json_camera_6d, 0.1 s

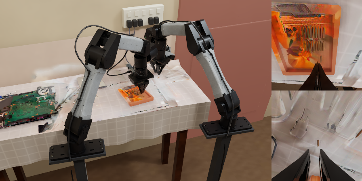R 116 -101 1479, -3 79 61, 70 46 -55, 21. L 27 0 1331, 3 79 61, 89 -31 35, 2. Camera 819, 0 -81 -58
{"right": {"position": [0.116, -0.101, 1.479], "rotation": [0.713, -0.411, 0.568, 0.700, 0.457, -0.548], "gripper": 0.021}, "left": {"position": [0.027, 0.000, 1.331], "rotation": [-0.464, -0.526, 0.712, 0.885, -0.307, 0.350], "gripper": 0.002}}

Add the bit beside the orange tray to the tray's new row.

{"right": {"position": [0.114, -0.140, 1.456], "rotation": [0.468, -0.574, 0.672, 0.880, 0.371, -0.297], "gripper": 0.021}, "left": {"position": [0.026, 0.002, 1.330], "rotation": [-0.463, -0.526, 0.713, 0.886, -0.297, 0.357], "gripper": 0.000}}
